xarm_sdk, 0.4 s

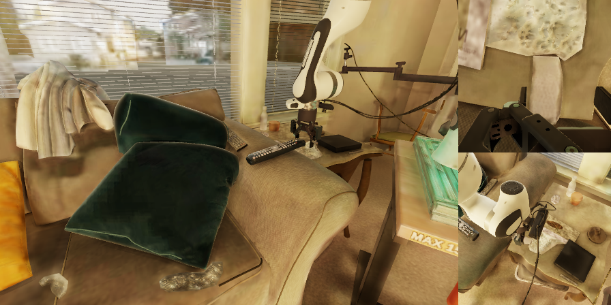R 464 -173 75, -2 -5 -100, -95 32 0, 74. Camera 224 786 462, 51 -75 -42, -83 -56 0
arm.set_servo_cartesian([464.1, -173.0, 75.0, 179.8, -2.8, -108.8])
arm.set_gripper_position(717)

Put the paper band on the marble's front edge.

arm.set_servo_cartesian([470.8, -175.8, 63.9, 179.9, -2.6, -108.9])
arm.set_gripper_position(711)
